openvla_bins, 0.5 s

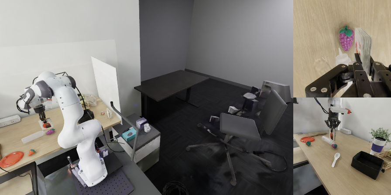R -932 220 1248, 0 88 48, 52 41 -75, 14. Camera 958, 0 -88 -48

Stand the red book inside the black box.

158 108 161 127 118 123 1
